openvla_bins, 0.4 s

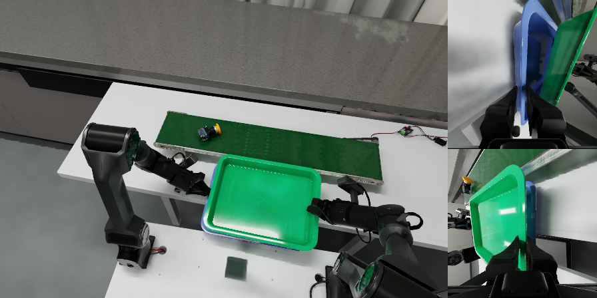R 260 175 824, -50 8 86, 78 46 42, 10. L -53 138 912, 79 48 38, 57 -35 -74, 12. Camera 866, -1 -57 -82

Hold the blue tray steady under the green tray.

124 129 143 119 124 125 0 128 129 127 128 130 129 12
